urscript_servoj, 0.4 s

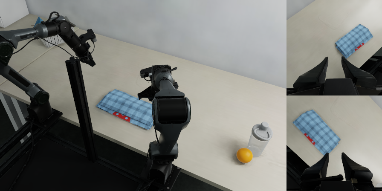R joints 26 68 -42 0 45 -15, 223 -159 160, 35 22 -91, 71 -69 11, 39. L joints -14 68 -50 -15 53 31, 251 194 207, 36 -28 -89, -61 -79 1, 39. Camera -550 -531 955, 64 36 -67, 49 -87 0
servoj([0.4474, 1.1826, -0.7369, 0.0060, 0.7806, -0.2672]) # right
rq_move(155) # right
servoj([-0.2443, 1.1862, -0.8689, -0.2691, 0.9295, 0.5473]) # left
rq_move(156) # left

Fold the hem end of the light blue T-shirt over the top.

servoj([0.2452, 1.1118, -0.7955, 0.0903, 0.8702, -0.2955]) # right
rq_move(152) # right
rq_move(153) # left
